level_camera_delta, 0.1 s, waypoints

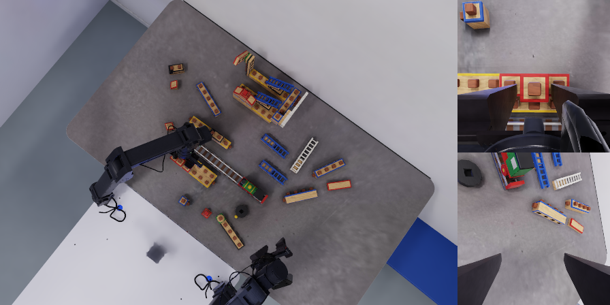R 154 1343 -150, 34 76 55, 69 -60 40, 76. L -196 1444 158, -21 94 -27, -79 0 61, 40. Camera 1526, -1 99 13, 100 1 0

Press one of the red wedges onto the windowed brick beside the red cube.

R500500500499499501500 L500485500500500500499
